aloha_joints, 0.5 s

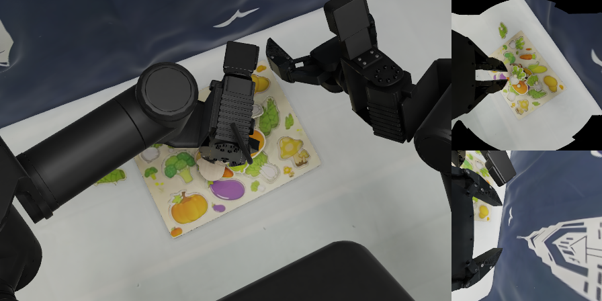R joints 1 -17 -8 -143 -48 83 -25, 473 -220 204, 79 12 -60, 15 -99 1, 108. L joints -73 12 -94 -84 152 45 81, 343 -43 83, 0 5 -100, -50 -87 -4, 25. Camera 141 32 1088, 20 -8 -98, -36 -93 0
[-1.266, 0.205, -1.637, -1.468, 2.648, 0.789, 1.411, 0.23, 0.012, -0.295, -0.145, -2.491, -0.832, 1.441, -0.433, 1.00]

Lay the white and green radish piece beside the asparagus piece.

[-1.283, 0.195, -1.650, -1.465, 2.653, 0.781, 1.405, 0.24, 0.012, -0.295, -0.145, -2.491, -0.832, 1.441, -0.433, 1.00]
